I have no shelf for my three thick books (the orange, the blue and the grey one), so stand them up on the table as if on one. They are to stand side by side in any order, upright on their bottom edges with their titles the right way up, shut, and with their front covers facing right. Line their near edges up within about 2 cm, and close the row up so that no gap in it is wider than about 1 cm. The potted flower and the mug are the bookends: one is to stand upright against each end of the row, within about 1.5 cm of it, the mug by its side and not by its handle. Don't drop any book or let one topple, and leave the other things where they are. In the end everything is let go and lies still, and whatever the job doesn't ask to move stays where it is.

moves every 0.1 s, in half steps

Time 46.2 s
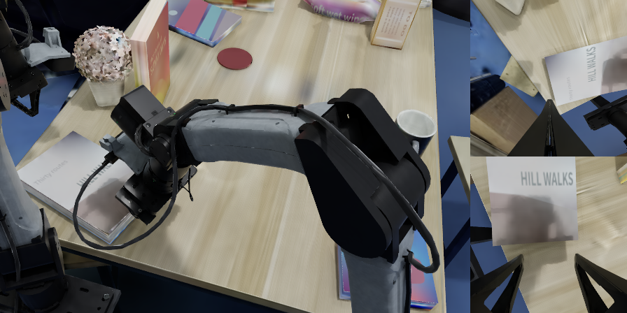C549 R473664368471594519556500583078 L422649408512599501572492431000

R489472498492488503500 L467560471483504497500
R485472508497492507500 L480544477488504498500
R487476510499494506500 L482538477489502496500
R491482507497496505500 L484538476489502496500
R493482505496496503500 L482540477489500496500
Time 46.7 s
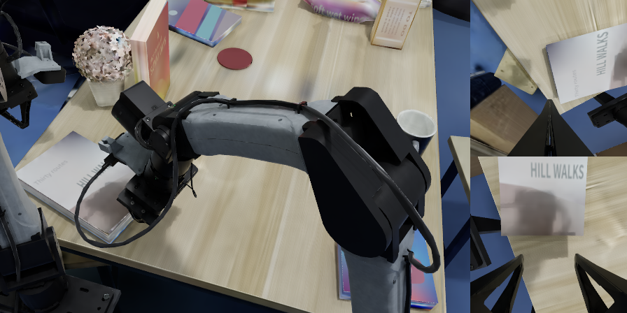C549 R474662365472595513551504586078 L418655405512599496571488431000

R491482509 L486540476489502496500
R490484512499498504500 L488536478489502496500
R492484511 L490534477489500496500
R490484512499498504500 L490534477489500496500
R491486509498498502500 L488534478489500496500
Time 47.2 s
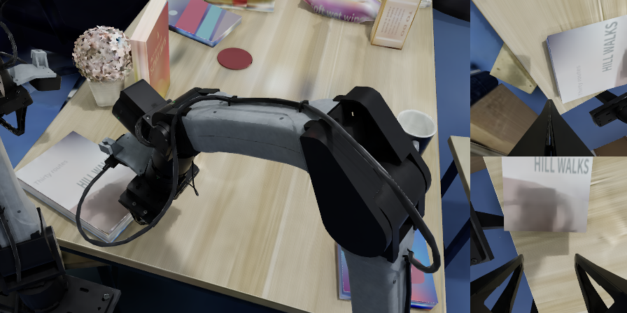C549 R475662364473596510550505587078 L416658404513599493571486431000

R490486512 L493530479491500495500
R488488514 L497526480493500497500
R486490516 L499522482493500497500
R486490516 L499520482493500497500
R490496512 L499518484493500497500
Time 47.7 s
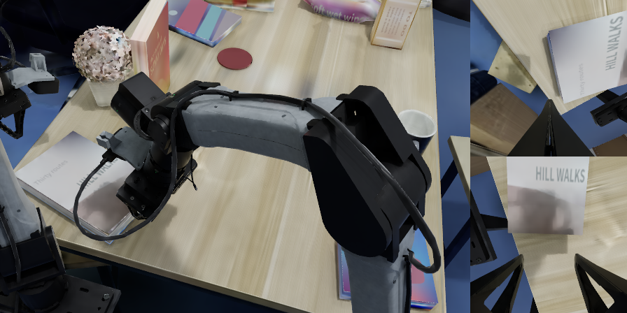C549 R474659365472595510549505587078 L415660403513599491571485431000

R497506505 L499518484495500497500
R498510502 L500516488
R500510502 L501510492
R500508502 L501504496
hold
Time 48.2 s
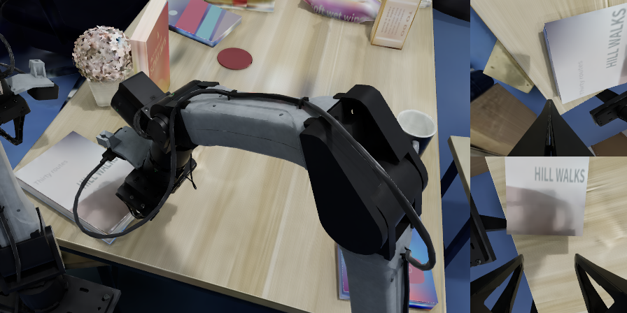C549 R474660365472595510549506587078 L415662401514598490571483432000

hold
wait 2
R496504499500506502500 L504506512
R493508497500510502500 L507512521498500500500
R492534499500510500500 L511536517
R494562499498508498500 L512552514
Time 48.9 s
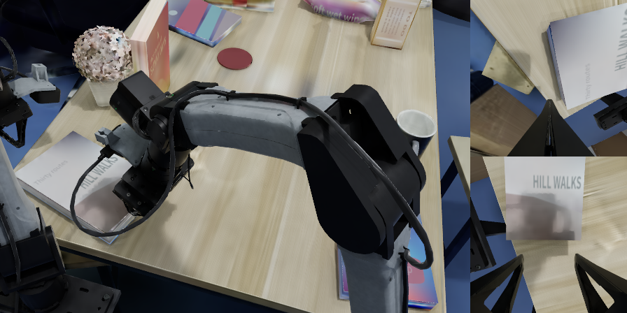C549 R471661368469594512551506586078 L414666403514599490571483431000

R501580496495508495500 L516558501
R510586486495506493500 L519558493
R510562486495506493500 L519538493
R506542489495504493500 L521520493
R489522498500504498500 L532506487497500494500
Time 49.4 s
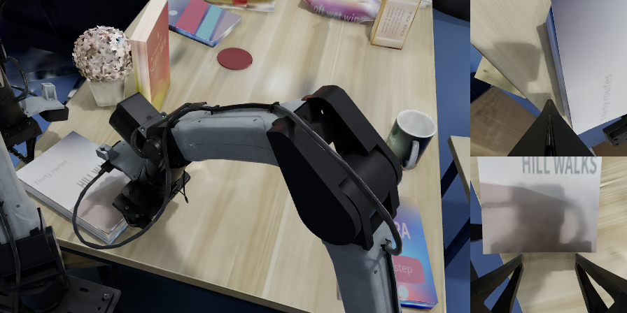C549 R470671368470595511552507585078 L417676401514598488570482431000

R475510508503502504500 L546502483496500490500
R465496512505502507500 L548496484496498488500
R463486512508502511500 L549490488498498486500
R481488507507494509500 L558488483499498484500
R499490504505486507500 L573488474499498482500
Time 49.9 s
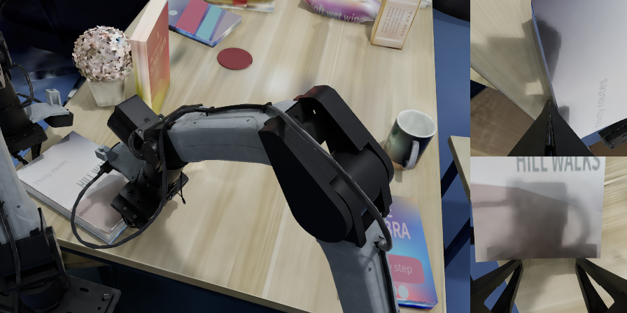C549 R470673369470595511553507584078 L419677400515598487572481433000

R524490500506470509500 L597488458501498478500
R547490492506454509500 L620488442500498474500
R535484488506458509500 L614490452497498470500
R530476487506458513500 L616492449497498470500
R534470486506458515500 L617492447501498469500
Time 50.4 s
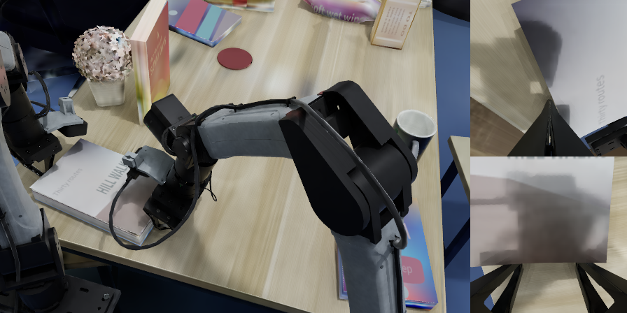C549 R484676370471595505538507592078 L429676392513599490573484433000

R546470481507454517500 L627490435501498469500
R544468481507454517500 L629490435501498467500
R537470478507454517500 L625490436501496467500
R535470476507454517500 L624490436501494467500
R532470473505454519500 L623490434501492467500
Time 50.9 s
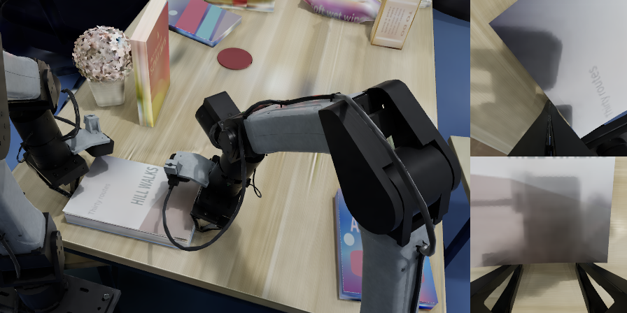C549 R499676370470595500521506598078 L442676382514599494572486432000

R532470471503454520500 L623490432499492470500
R527472467503454520500 L621488430499492470500
R525474464503454520500 L616488429497490470500
R518474461501456520500 L608488430497490470500
R512476460499460522500 L603488433496490472500
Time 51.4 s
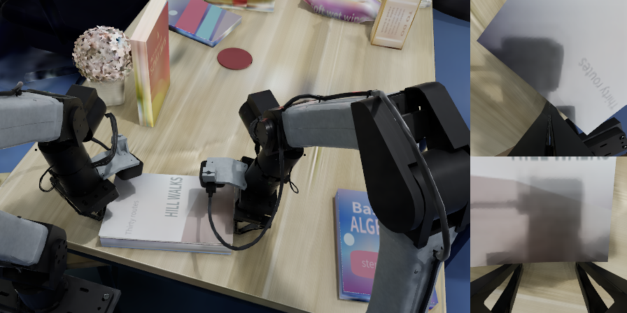C549 R514675369471596495503506600078 L456675371515599500572489432000

R508478458499462522500 L599488434494490475500
R507480454499462522500 L597486434494490477500
R501480453498466523500 L590486439494488477500
R494480452495468521500 L584486444494488477500
R491482453495470521500 L579484449495488479500
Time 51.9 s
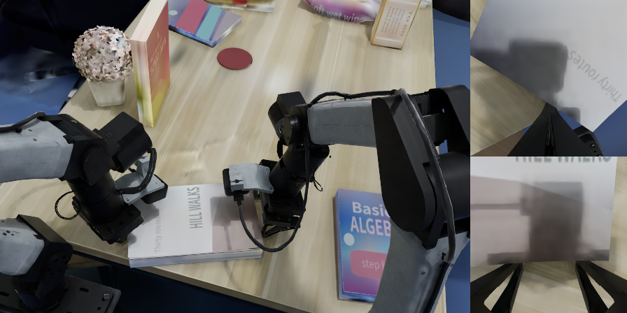C549 R524675367472596491486505599078 L468675360513599504572493431000

R491482453495472521500 L579484451497488478500
R490482451496472523500 L580482453497488478500
R490484449495472521500 L580482455499486478500
R492486447495472521500 L582480455499486480500
R491486445495470521500 L584478454501484482500
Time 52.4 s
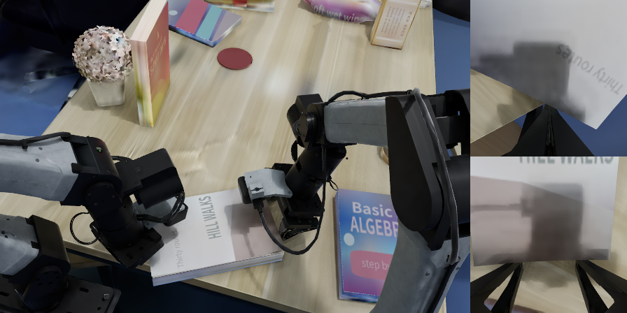C549 R531674365473596489475504597078 L476676351513599505572494431000

R495488440491472522500 L591476451503488479500
R498490438491474520500 L599472446505492479500
R497492440491478518500 L594466457505494479500
R491490443491482518500 L590462466504494477500
R482490450491488518500 L576460484504494477500
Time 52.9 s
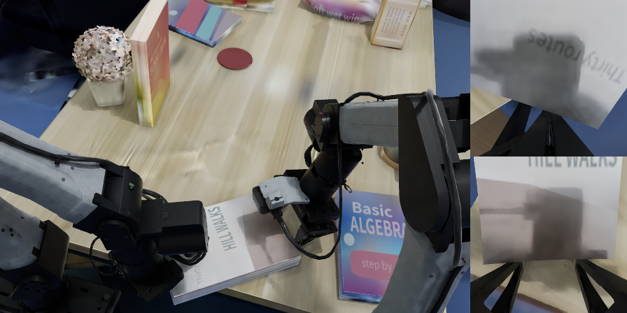C549 R536674361473595485464505593078 L483678340512599505570495429000

R477492455490492516500 L566460498504492477500
R495494468495496507500 L534466497502494486500
R517496481498498498500 L509472491499496494500
R515496481 L509472491
R520488487 L504466489499498494500
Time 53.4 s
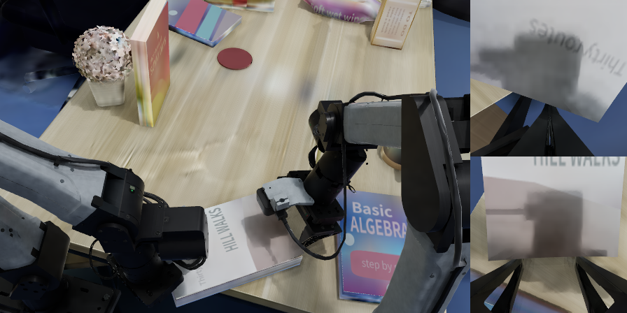C549 R537673360473595483463506593078 L482677339511599505571496430000

R525480492 L500460488499498492500
R528444500 L500426486500498490500
R526412508506496497500 L506394487500498486500
R516426512510496498500 L521412491499498482500
R510456511512496498500 L527444494501496482500
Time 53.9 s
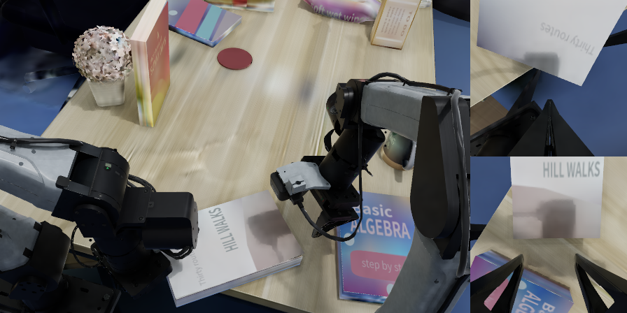C549 R541664360473595482463507593078 L479667337511599504571495430000

R506484497506498497500 L517472495500498490500
R505492493 L514476498501498492500
R505492493 L514476500501498492500
R503492493 L516476499501498492500
R503492493 L514480500501498492500
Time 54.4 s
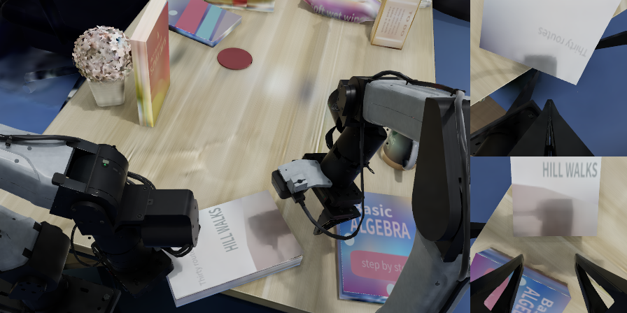C549 R542662361474595483462506592078 L480665336513599504571493430000

R501494494 L508488499
R501500494 L502494500
R499502494
R499504494
R499504494
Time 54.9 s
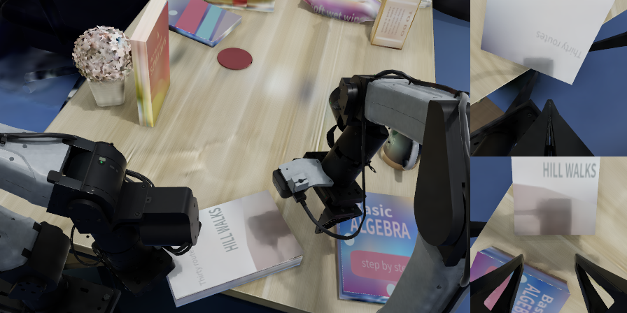C549 R542662361474595484462505592078 L481664336515599504572492431000

R499502494
R499502494
R499502494
R499502496
hold
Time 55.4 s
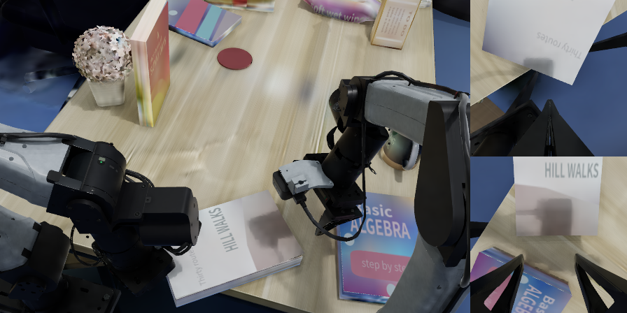C549 R542662360474595483462506592078 L481663336515599505572492431000

hold
hold
R488500488508506499500 L498496514498504502540
R478498475514510496500 L494492529494508503540
R464494465525520490500 L489488546490516502540
R457492460528526485500 L486484551486526498540
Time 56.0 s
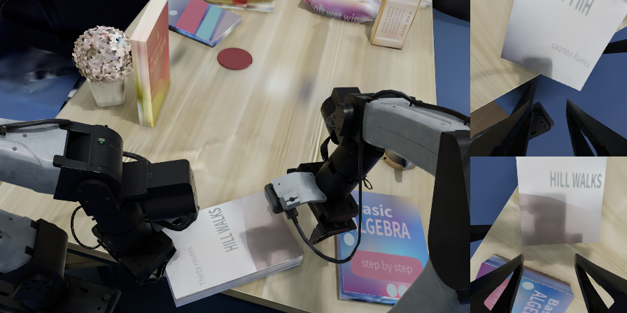C549 R537661354477597497464495593078 L478662345513599504574493433069

R454494455530528485500 L484480553485530492540
R457498460532528487500 L482480553484528488529
R460502466535528488500 L480478552487526482514
R462504467537526488500 L478478550490524477500
R463506471537528492500 L475478546496524474500
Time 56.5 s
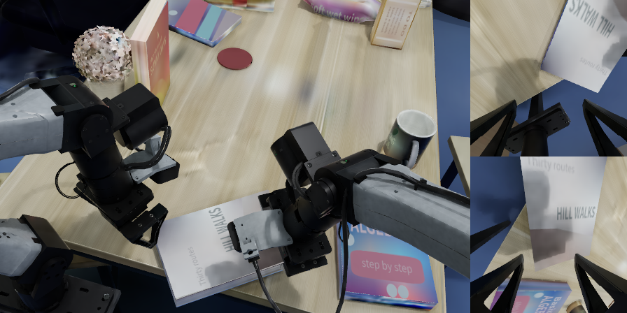C549 R526661345483596521467474591078 L472658358518598497573485434098

R464506477538528494500 L475476545499522470500
R465510481540530498500 L474474543505520467500
R465510483543530501500 L472472541510518462500
R465512483546528507500 L471470537516516461500
R463510486548528511500 L471470535522514460500
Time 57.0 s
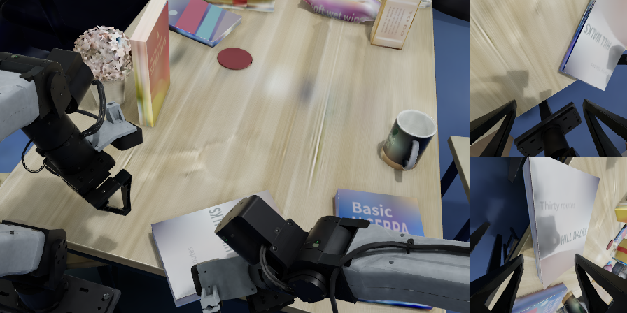C549 R514665337482587546470451582078 L461653368534594502572475436098

R465510485551526514500 L473468533529512463500
R468510487551524516500 L472468529533510464500
R472508490551522516500 L476470526535508466500
R474502492551520518500 L478470526536506470500
R477496494551518518500 L479472524536504472500
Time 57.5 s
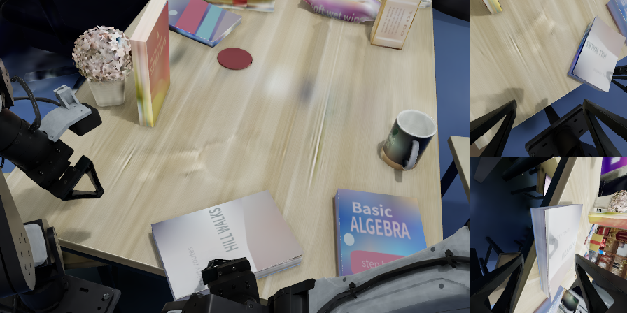C549 R504669331476568569478427564078 L451648373547586519573474436098

R477494496553516518500 L479472524536502474500
R479494497547514517500 L483476521533500477500
R486494498541512514500 L489478518527500480500
R488492500532510513500 L492480515523500482500
R488490500526508512500 L494482515520498485500
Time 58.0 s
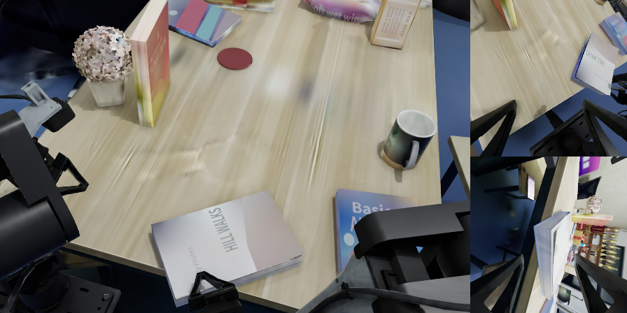C549 R499671330474549583484413546078 L446645374554579530573474437098

R488492500522506511500 L496484515518498487500
R484494499520504511500 L496486515514496488500
R483498497518504509500 L496488513512496486500
R485500494517504507500 L496488513512494486500
R483496495515504508500 L498488512512494486500
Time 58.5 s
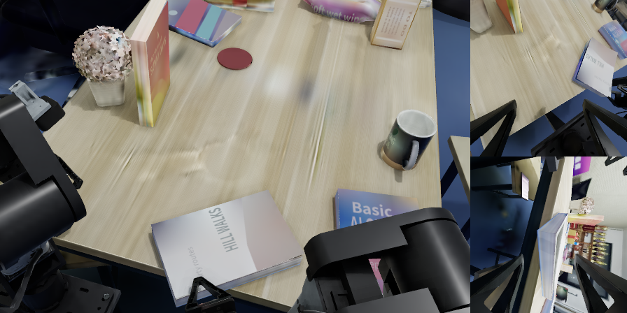C549 R498673329473541587484409538078 L443644374555576534574473438098

R481490497512504510500 L500488512512496488500
R480486499508504513500 L502490512511498490500
R482488499506504513500 L504490512511498490500
R483490497506502511500 L504490512509498491500
R484490499506502509500 L504490512509498491500
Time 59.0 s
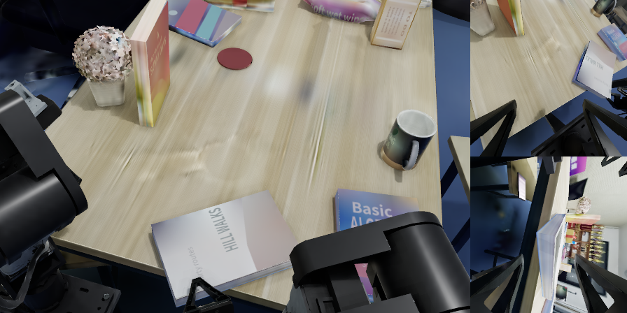C549 R497672329473537589487407535078 L443643375557574536574473438098

R488492498503502508500 L504492510507498493500
R492494499 L503494508505498495500
R496498499 L503496504
hold
hold
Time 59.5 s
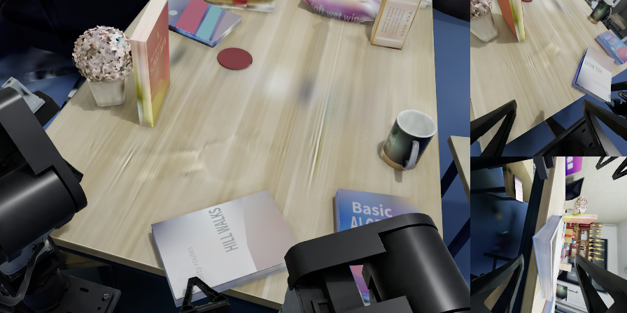C549 R495671329473535589490406534078 L444642376559571539574473438098

hold
hold
R494508513
R490514524500498500500
R496516537502496489500
R511522547502496473500
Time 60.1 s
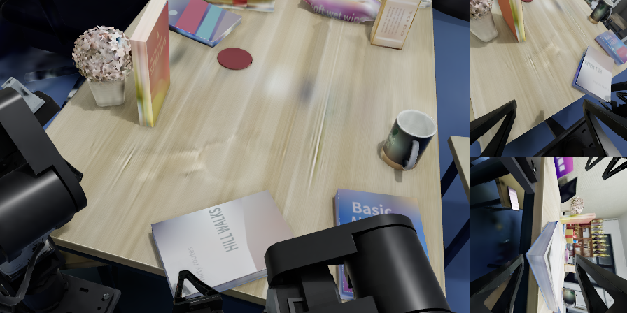C549 R490670332470532590502406534078 L444642376559571539574473438098

R511522547501494469500
R505520544500492474500
R507520533500490474500
R510522523500490474500
R510512511499492478460
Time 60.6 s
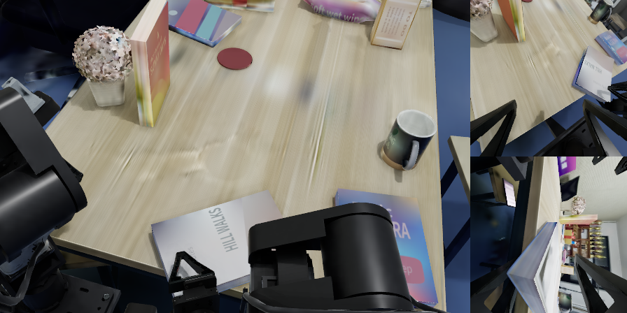C549 R489671340471533590496406533067 L444642376559571539574473438098

R511502504497494482460
R513488506498496490460
R509468507502500500461
R509470507500500500466
R511484504496498499471
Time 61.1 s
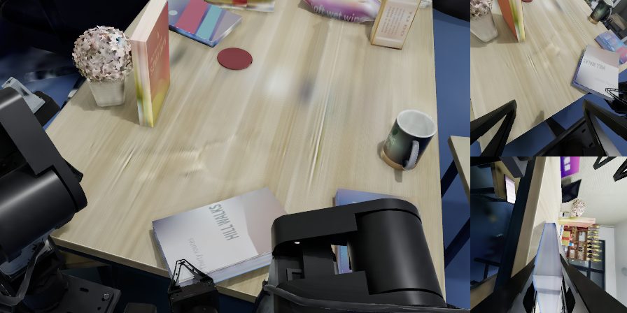C549 R490668340471534590490406532029 L444642376559571539574473438098

R509484503496498499472
R509478503496498501472
R509478503
R507478505
R507456507
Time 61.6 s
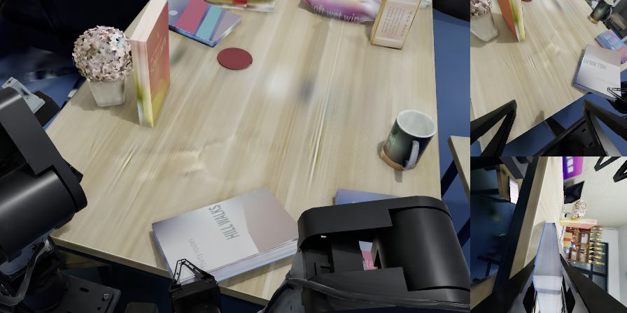C549 R490667339470537588488407535029 L443642376558571538574473438098

R507434507
R506398509505504505490
R500370510507506507490
R494382515512508512490
R493408517515510516490
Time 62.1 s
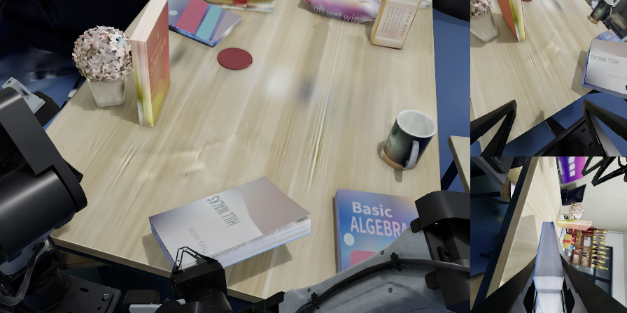C549 R490655338468542585486409539029 L443642376558571538574473438098

R501446516513510506490
R507458517514510502490
R505456517515510504490
R505456517515510504490
R506458515514510502490
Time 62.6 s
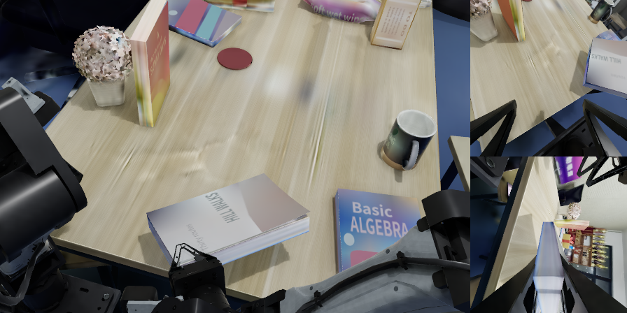C549 R490653338468540586488408538029 L443642376558571538574473438098

R506464515512508502490
R508476511508506501490
R507490505504504497490
hold
hold
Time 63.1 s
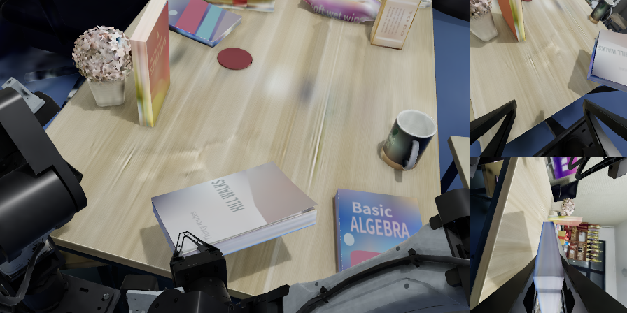C549 R491649340471535589489406534029 L443642376558571538574473438098

hold
R498504498
R493500505495500507490
R486498512494502511490
R479484534490508526490
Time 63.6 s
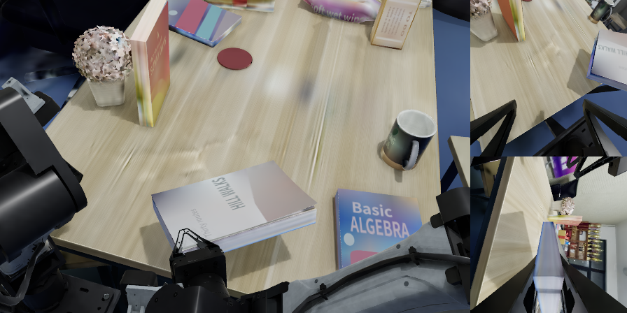C549 R490647342472535589493406535029 L443642376558571538574473438098

R474476551490516536490
R472470563488520542490
R470472567489520544490
R470470569489518546490
R469468570491516548490
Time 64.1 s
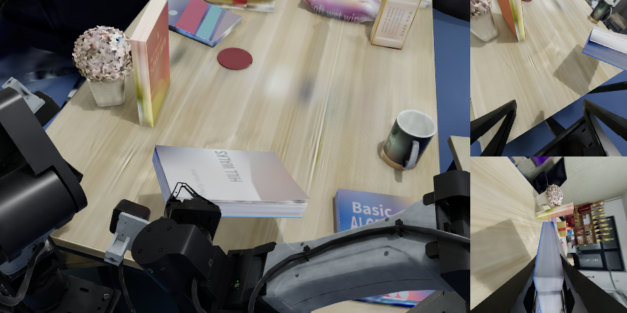C549 R487637357480531593525410535029 L443642376558572538574473438098

R467466570492514550490
R465466572494512552490
R463464573494510554490
R461464575497508555490
R460462577499506557490
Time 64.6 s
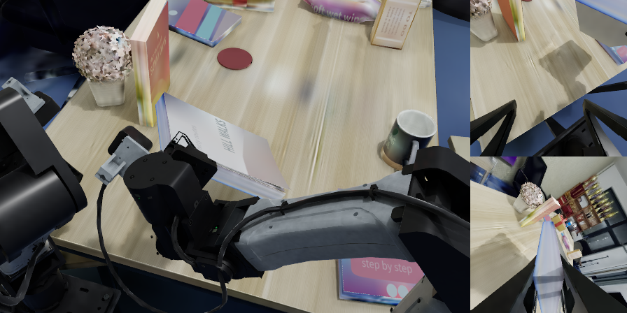C549 R485627374488524596556422527029 L443642376558572538574473438098

R460462577499506559490
R460464577499504557490
R459464575501502557490
R460476555501496546490
R460476555502494548490
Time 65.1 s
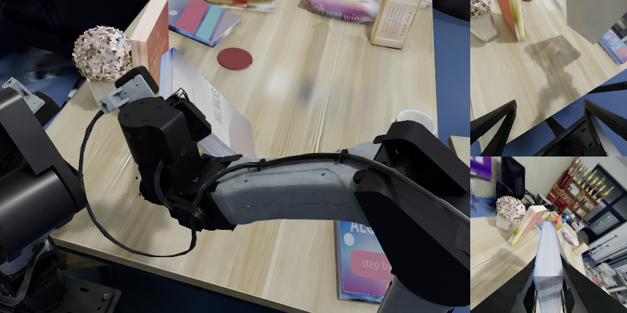C549 R483618389495519598578439516029 L444642376558571538574473438098

R457474563502494550490
R458476557503492546490
R459474561504490548490
R456474568506492552490
R456476558506488548490
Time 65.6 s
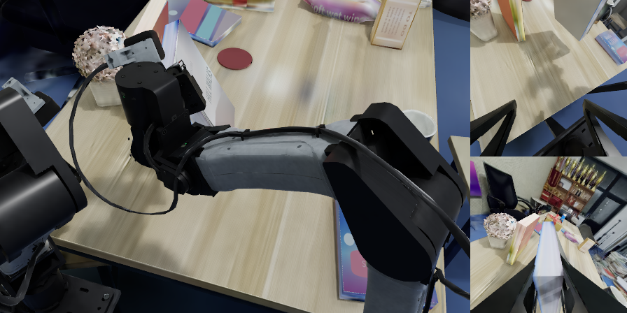C549 R482613402499514599590457507029 L444642376558571538574473438098

R457476561506488550490
R456474570509488555490
R455476562508486549490
R458480565508486551490
R455478572511486555490
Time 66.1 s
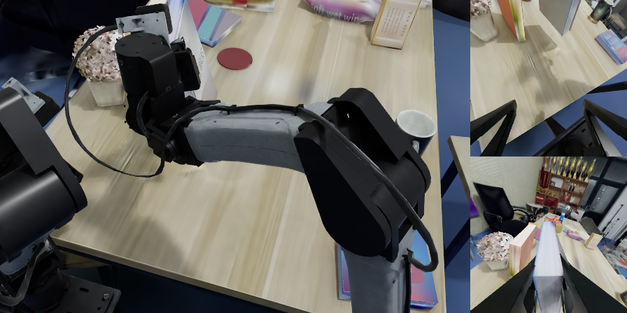C549 R481609415503510599597477499029 L444642376558571538574473438098

R455478560510484549490
R457482561510482549490
R458482567510482553490
R455488572510480551490
R458498567509480547490
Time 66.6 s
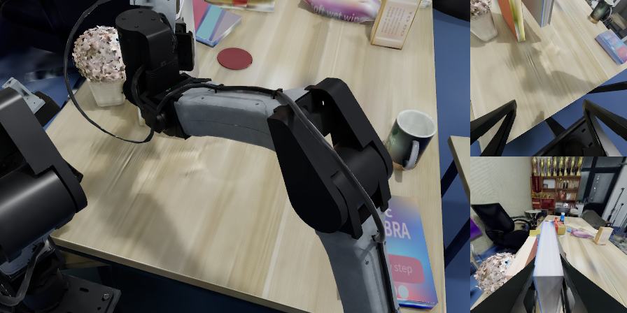C549 R480608428506506600600497494029 L444642376558571538574473438098

R458514555508478537490
R457526549507476531490
R460528539508476525490
R461522533508476523490
R461518524505476519490
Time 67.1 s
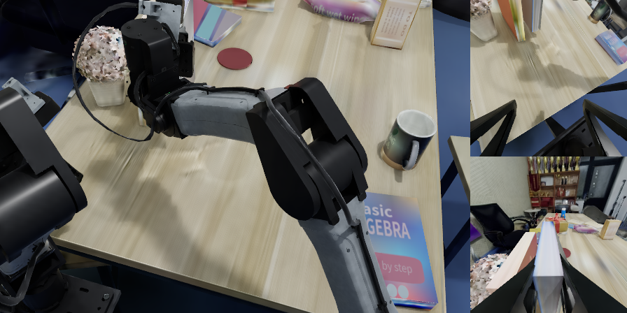C549 R481618435507507599600501493029 L444642376558571538574473438098

R460516518505476519490
R458526515503476518490
R457538511498476514490
R459544509496476511490
R461546508494476511490
